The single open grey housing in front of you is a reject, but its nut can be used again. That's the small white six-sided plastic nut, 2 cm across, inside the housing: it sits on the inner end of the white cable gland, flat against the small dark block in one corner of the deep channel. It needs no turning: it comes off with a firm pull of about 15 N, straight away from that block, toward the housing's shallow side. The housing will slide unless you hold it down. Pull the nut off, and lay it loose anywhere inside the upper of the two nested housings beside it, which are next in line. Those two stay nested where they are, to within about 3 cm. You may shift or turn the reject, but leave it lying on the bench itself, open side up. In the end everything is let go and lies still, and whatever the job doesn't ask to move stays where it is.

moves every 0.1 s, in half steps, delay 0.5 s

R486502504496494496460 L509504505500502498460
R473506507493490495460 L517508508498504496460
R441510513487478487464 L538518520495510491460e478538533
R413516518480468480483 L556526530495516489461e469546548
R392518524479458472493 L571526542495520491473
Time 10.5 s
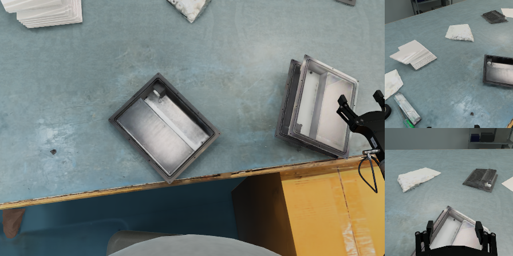C571 R593660323483526595599503517070e579684199 L399657291538558572587504451069e393624168

R378522526480454468500 L577534542493520493489
R376524524484454466500 L585538541491520493500
R375522520488454467500 L585538539491518495500
R377524518490454465500 L585536539492518497500e461502581
R377524518494454464500 L585538537492518497500
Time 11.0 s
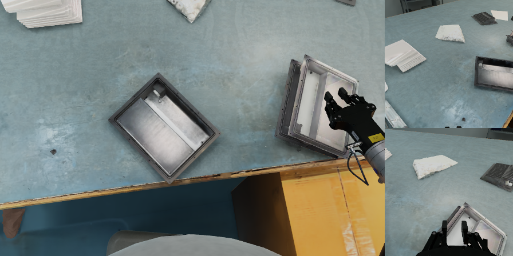C571 R579663326469539587594496535023e588680204 L407661295547558567583497444006e389629175

R377524516496454460500 L585536539494516499500
R377526514497454456500 L585536537494516503500
R377526512500454450500 L586538535492518505500
R376530508504452445500 L586538533493518507500
R386526507512448444500 L584540533493516511500
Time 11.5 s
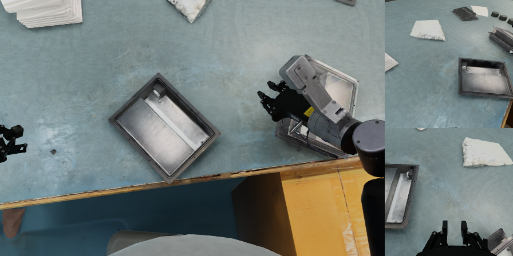C571 R546671331452562563567479571022e603667225 L428671306559560554573489433000e378628194

R396524508518446444500e435412602 L584542531495516513500
R410526504520442449500e440418579 L582544531495516513500
R422526507523438453500 L582550529493514513500
R442530506520442460500 L575550526493512511500
R452532503516444466500 L571546522493510509500
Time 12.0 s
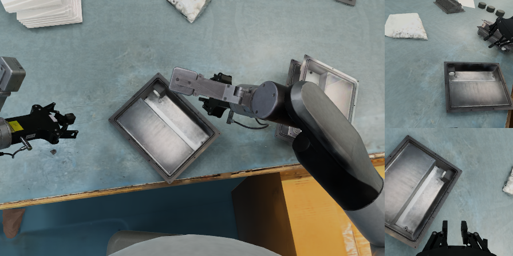C571 R512682332464583542511459590022e595650256 L451681317563565542564486424000e373617225

R469532508511454475500e470462521 L550544517492504503500
R479530510506464481500e478464517 L537540510490502499500e532518549
R494522515503480490500 L517534504490502501500e517520526
R495518513500490498500 L508522499492502501500
R499512506 L500512500
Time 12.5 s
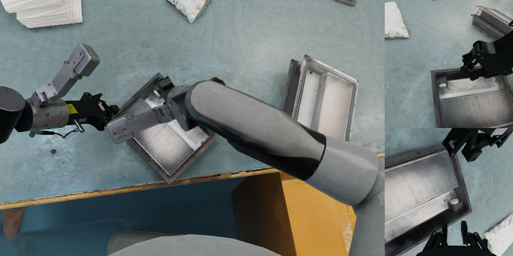C571 R494689333475587542453452574022e583636271 L469691325561572533558488419000e381605254

R502508500
R500504498
R500504498
hold
hold
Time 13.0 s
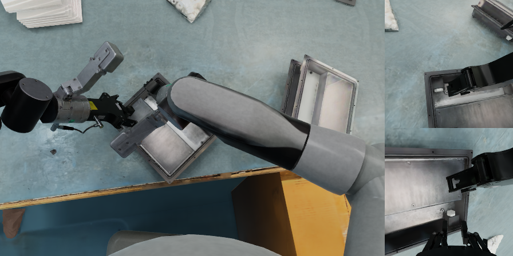C571 R490695335475588540432455558022e578631274 L475698327561574527556484419000e387606265

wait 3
R500506504 L502502500
R499512506 L502504498
R498528514 L502512498502500498500
R496538521 L502516500
R496540519 L498522498
R496536517 L498520498
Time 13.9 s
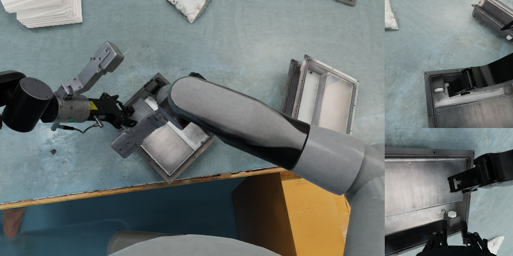C571 R490696335475589539432455558022e578632274 L475699327561575527556483419000e388607265

R495526513 L498520498
R497520510 L498518498502502500500
R499512508 L498516498
R501510508 L498514496
R503510510 L498508498
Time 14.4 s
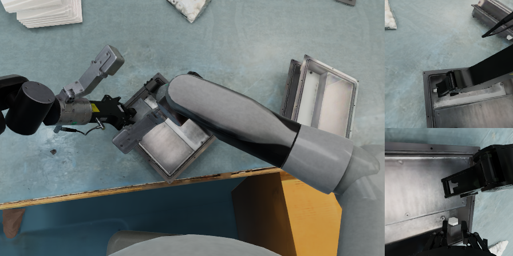C571 R489703339475589539432455558022e575635274 L476701327562573527556483419000e388608266

R503512508 L498506498
R503506506 L498504498
R502502502 L498504498
R504502500 L498504498
R504502500 L498504498
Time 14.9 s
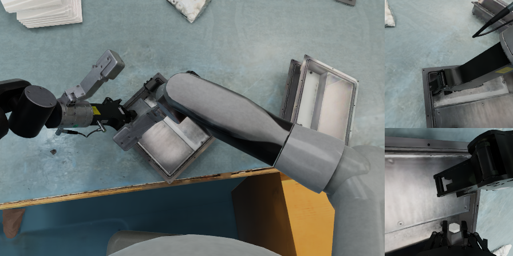C571 R489708342475589539432455558022e573636275 L476704327563573528555483418000e389609267

hold
hold
hold
hold
hold
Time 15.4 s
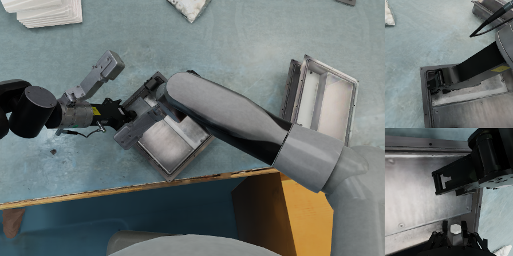C571 R489708342475588539432455558022e572637274 L476705327563573527555483418000e389609267

hold
R500500502500502500478 L498504498
R498500502500502500478 L495510494
R496500500498500500484 L495512492
R498500500498500500484 L495510492
R498500500500500500484 L493512493
L491516491
R496500498 L491516489
R496500498 L490518487
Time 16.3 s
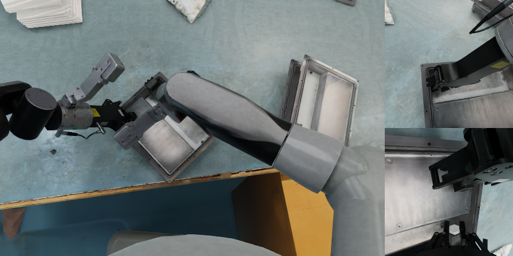C571 R489708343475588540432455558017e572637274 L476706326563573528555484418000e389610267

R491502495 L490518487e505494506
R489502493 L490518487e505492506
R487502491 L490518487494500505500
R485504488 L490518487494500505500
R482504486 L490518487494500505500
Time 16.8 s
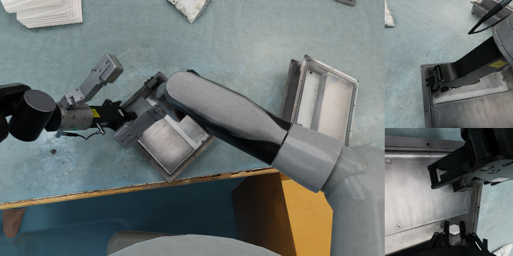C571 R489708343475589539433455559017e572637275 L476706326564572529555484418000e389610267

R478504482 L490518487494500505500
R476504481 L490518487
R473506477 L490518487
R475506477498494502490 L490518487
R478504480496494502490 L490518487
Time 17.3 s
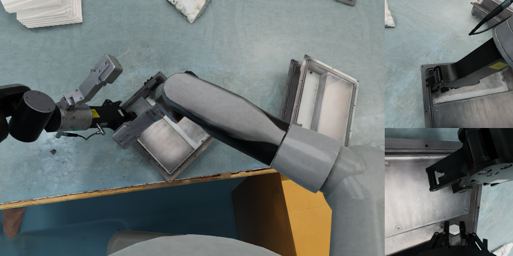C571 R489708343477588540433455559017e571637275 L476706326564571529555484418000e389609267

R494498497 L490518487
R494498499 L490518487
R494498499 L490518487
R496498498 L490518487
R496498498 L490518487
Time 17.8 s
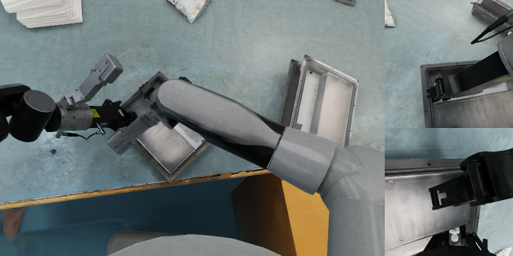C571 R486709340476589540432455559017e571638275 L476706326564571529555484418000e389609267

R494498499 L490518487
R499488494 L493510491
R507476489 L495504494
R526450479496504504490 L498480500
R544428477495508509490 L501456508
R579426485491516511490 L497426506
R604434490487522513490 L486412502
R619444499485526514490 L477416495
R621454503487526512490 L473426491e459502438
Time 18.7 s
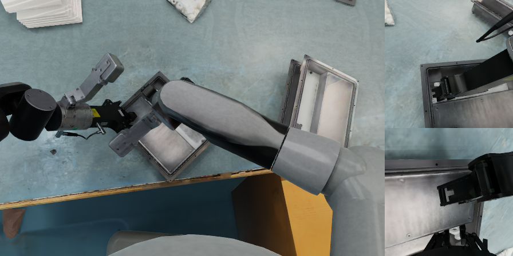C571 R488708337476590538432457560017e574637274 L476706326562573527555483418000e389608267

R623460504489526511490 L473442491e464512446
R623462502491526511490 L477452495
R627464502495528511490e573470437 L485468496
R625466502495528511490e567470434 L490476499
R629466504497526508490 L496486500
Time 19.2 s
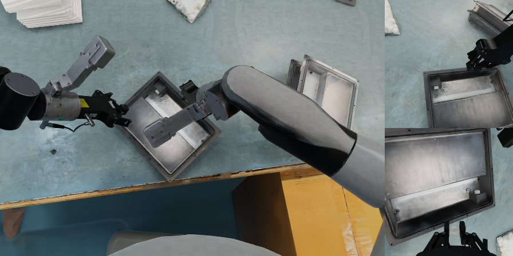C571 R512694332473592530448460575017e594632266 L472690325562574526555483418000e384603259

R627468504497526508490 L500490502
R629474502497530508490 L502494502
R629482502499532510490 L502494502
R621496503499532508490 L502494500
R613506503497530508490 L502494500
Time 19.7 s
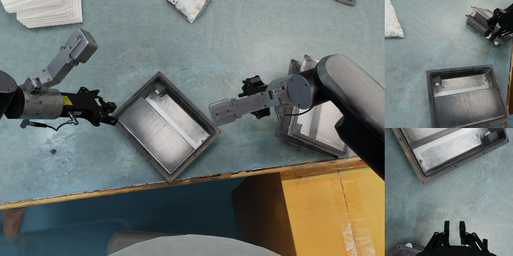C571 R544687331472592529471464588017e612627251 L467682323562574527555483419000e379605251

R583518503497524508490 L500496502
R561526503497522508490 Le495510494
R525524503497512506490 Le495512494
R505520506
R493508507
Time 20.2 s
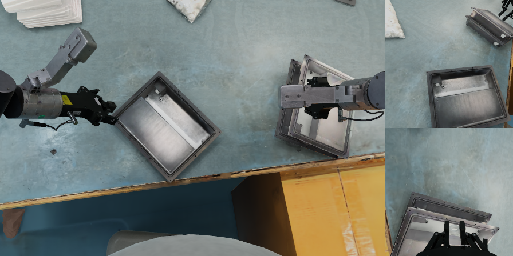C571 R575684331473591532497466594017e622624236 L467682323562574527555483418000e379605251

R494500505
R499494506
R497494506
R498496504
R498496502
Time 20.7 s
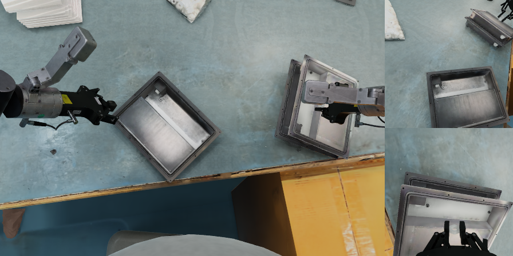C571 R585690331473591533511469594017e624625232 L467681323562573527555483418000e378606250

R500496502
hold
hold
hold
hold
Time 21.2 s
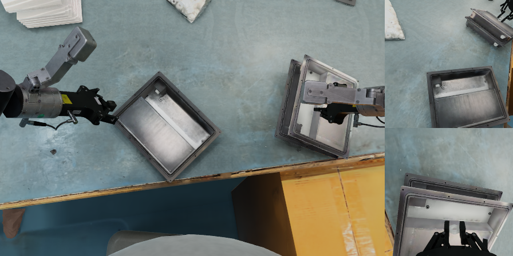C571 R585691331473590533511469594017e623625232 L467681323562573527555483418000e378606250

R498504502
R498508502
R496520502
R494532501
R492540499
R492540499
R492536499
R494530499
R496522498
R498516498
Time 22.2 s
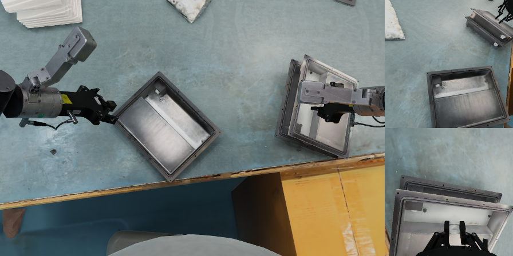C571 R584693332472590534511468594017e623626233 L467681323562573527555483418000e378606250

R500510498
R502508498
R502506498
R502506498
R500506496
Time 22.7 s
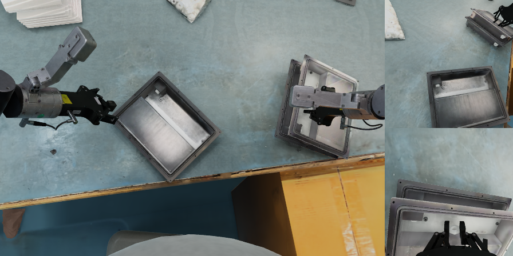C571 R582699333472590534511468594017e622628234 L467681323562573527555483418000e378606250

R500506496
hold
hold
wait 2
R500498500502500498514
R502496500502500498512
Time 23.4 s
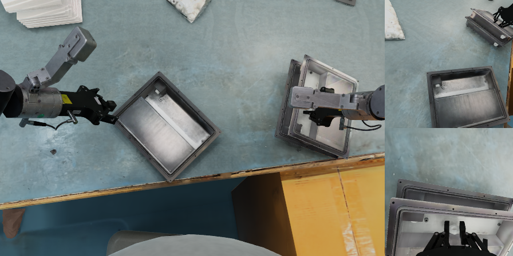C571 R582700333473590533511468594017e622628234 L467681323562573527555483418000e378606250

R504490500500500500509
R506484499
R512460499
R516440496
R520426498
R522424496
R520434496
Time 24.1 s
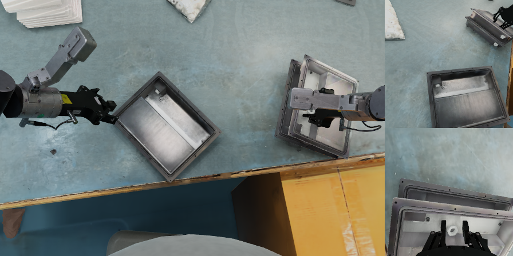C571 R583700332473591533510468594027e622628234 L467681323562573527555483418000e378606250

R514446496
R508464497
R506474499
R504486500
R500490502
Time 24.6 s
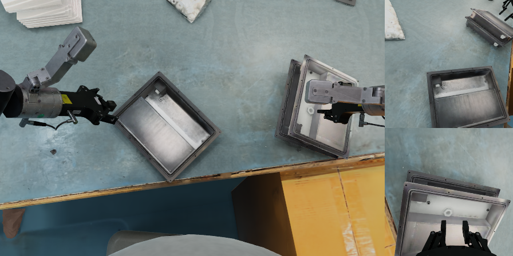C571 R587685330473591533510469594027e624624231 L467681323562573527555483418000e378606250

R498494500
R498494500
R500494502
R500494502
hold
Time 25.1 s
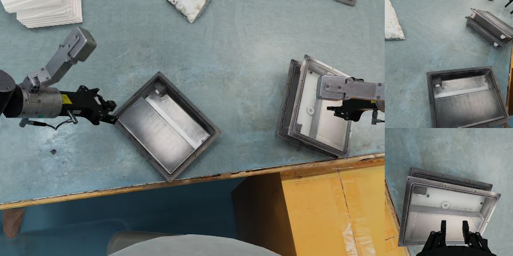C571 R589680329473591533510468594027e625622229 L467681323562573527555483418000e378606250

hold
hold
hold
hold
hold
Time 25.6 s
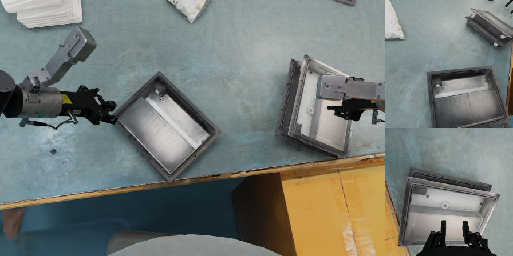C571 R588680329473590534510468594027e625622229 L467681323562573527555483418000e378606250

hold
hold
hold
hold
hold
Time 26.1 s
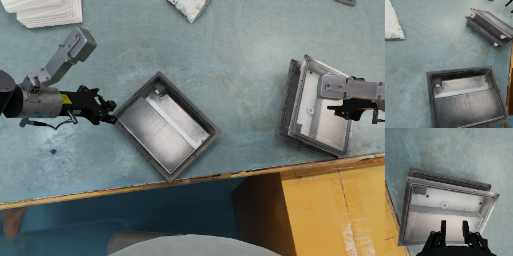C571 R589679329473590534510468594027e625622229 L467681323562573527555483418000e378606250

hold
hold
hold
hold
hold
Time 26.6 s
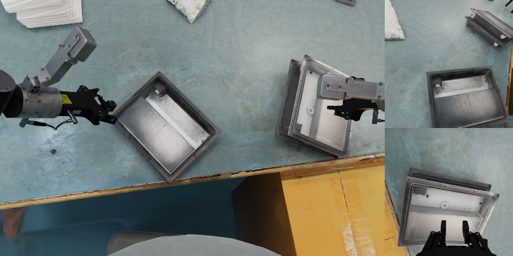C571 R589679329473590534510468594027e625622229 L467681323562573527555483418000e378606250

done
